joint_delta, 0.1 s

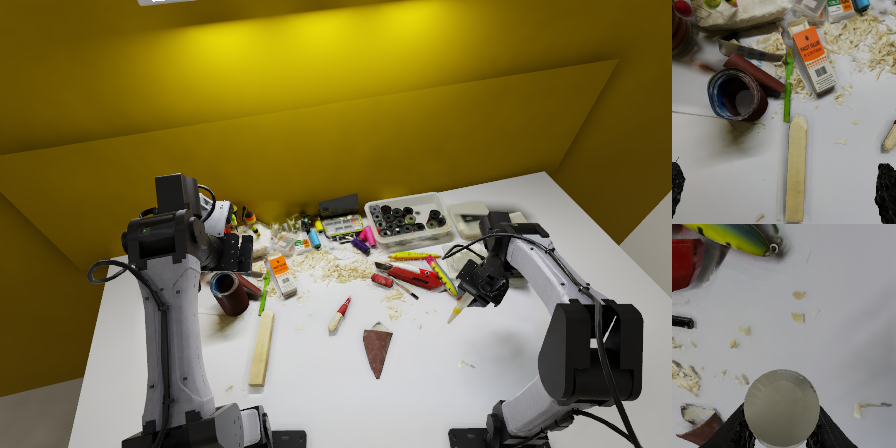R joints -2 91 70 -67 -11 38, 286 -226 104, 4 19 -98, -64 -75 -17, 26. L joints 12 76 99 -83 6 11, 275 295 306, 49 0 -87, -1 -100 0, 94. Camera -126 62 855, 66 2 -75, -1 -100 -3

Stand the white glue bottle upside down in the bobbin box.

R544469522553549453495
